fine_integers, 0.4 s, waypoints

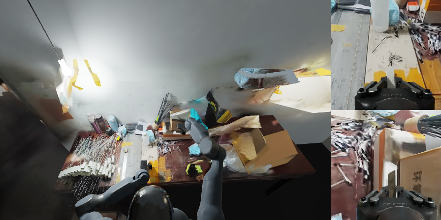R 777 -212 133, 44 19 -88, 90 -5 44, 17. L 538 95 33, 67 -4 -75, -5 -100 0, 16. Camera -71 -49 1284, 70 -3 -71, -7 -100 -3
77684,-21220,13255,20454,20304,6764,1695,53821,9454,3326,29169,-806,11143,1605

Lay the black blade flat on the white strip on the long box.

77925,-21454,12841,20496,20243,6754,0,53901,9514,3228,29158,-815,11156,0
